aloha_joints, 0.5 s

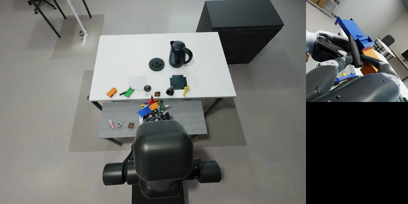R joints 0 -2 29 -20 -31 -2 -19, 360 23 156, 46 88 -8, 68 -29 67, 13, tips -2 102 165, -2 140 179, -10 98 117, -31 99 119, -48 100 120. L joints -3 3 -29 -9 -1 -7 28, 402 40 146, 44 -84 31, 84 51 21, 40, tips -7 108 159, -6 171 168, 8 110 110, 33 113 109, 41 114 111. Camera 40 24 1092, 40 1 -92, -2 -100 -2
[-0.059, 0.056, -0.513, -0.155, -0.021, -0.125, 0.496, 0.45, -0.007, 0.108, 0.159, -0.006, 0.171, 0.168, 0.008, 0.110, 0.110, 0.033, 0.113, 0.109, 0.041, 0.114, 0.111, 0.005, -0.034, 0.508, -0.344, -0.542, -0.028, -0.327, 0.14, -0.002, 0.102, 0.165, -0.002, 0.140, 0.179, -0.010, 0.098, 0.117, -0.031, 0.099, 0.119, -0.048, 0.100, 0.120]

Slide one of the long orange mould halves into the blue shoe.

[-0.043, 0.075, -0.511, -0.184, -0.022, -0.120, 0.497, 0.00, -0.007, 0.108, 0.159, -0.006, 0.171, 0.168, 0.008, 0.110, 0.110, 0.033, 0.113, 0.109, 0.041, 0.114, 0.111, 0.006, -0.033, 0.506, -0.345, -0.543, -0.029, -0.326, 0.00, -0.002, 0.102, 0.165, -0.002, 0.140, 0.179, -0.010, 0.098, 0.117, -0.031, 0.099, 0.119, -0.048, 0.100, 0.120]
